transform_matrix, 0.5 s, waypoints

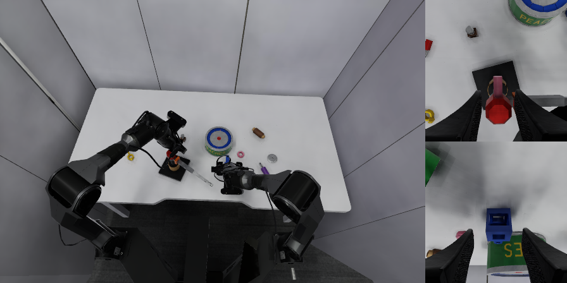R 301 -101 42, 56 -1 -83, -1 100 -1, 50. L 325 116 169, 22 -10 -97, -55 -83 -4, 33. Camera -89 -22 936, 50 -1 -87, 2 -100 2
right matrix: -0.830 -0.007 0.557 0.301 -0.013 1.000 -0.007 -0.101 -0.557 -0.013 -0.830 0.042; gripper: 0.050
left matrix: 0.802 -0.554 0.223 0.325 -0.546 -0.831 -0.104 0.116 0.243 -0.038 -0.969 0.169; gripper: 0.033

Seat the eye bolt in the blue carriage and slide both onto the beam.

right matrix: -0.829 0.001 0.559 0.315 -0.001 1.000 -0.003 -0.100 -0.559 -0.003 -0.829 0.023; gripper: 0.051
left matrix: 0.802 -0.554 0.224 0.325 -0.546 -0.831 -0.105 0.116 0.244 -0.038 -0.969 0.170; gripper: 0.034
